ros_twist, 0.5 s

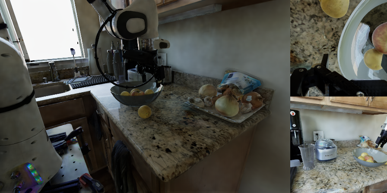R 494 58 140, 13 12 -98, -18 98 10, 88. Camera 105 -472 333, 51 78 -36, 82 -57 -5

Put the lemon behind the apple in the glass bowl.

twist: {linear: {x: -0.046, y: -0.064, z: -0.017}, angular: {x: 0.10, y: -0.06, z: 0.53}}
gripper: {position: 0.088}
